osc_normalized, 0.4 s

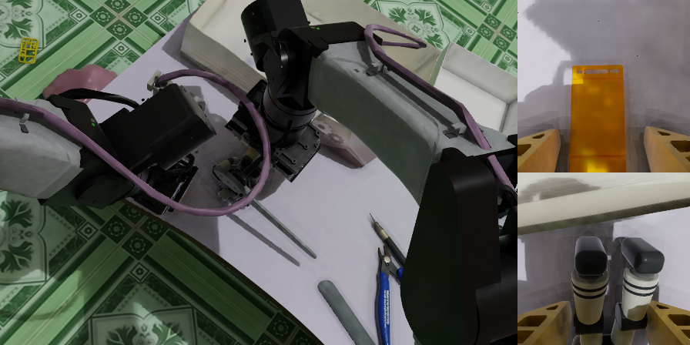R 393 -123 28, 16 -7 -98, -46 -89 -2, 48. L 343 9 13, 54 -17 -82, -31 -95 0, 56. Camera -2 -12 676, 48 -14 -86, 16 -96 25

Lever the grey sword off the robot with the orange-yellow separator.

[0.013, 0.000, 0.005, 0.005, -0.018, 0.001, 0.32, -0.003, -0.004, 0.000, 0.000, 0.000, 0.000, -0.12]
